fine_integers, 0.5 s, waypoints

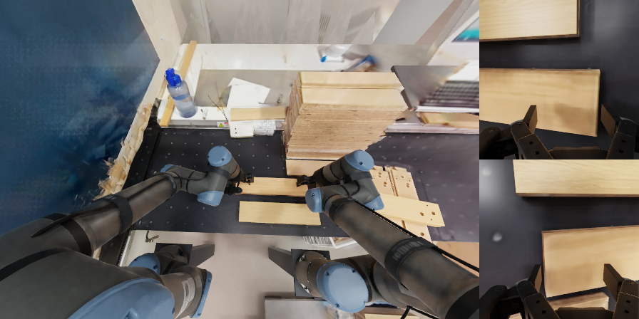R 359 -304 46, 0 26 -97, 1 97 26, 73. L 361 6 46, 0 -25 -97, 1 97 -25, 75. Camera 116 -3 811, 44 3 -90, 4 -100 -1
35944,-30419,4625,-175,-31096,-4143,7261,36124,626,4612,-167,-31142,4037,7528

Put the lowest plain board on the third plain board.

42215,-42903,8598,-163,-31145,-4180,7253,42220,-10924,8918,-145,-31170,4030,7469
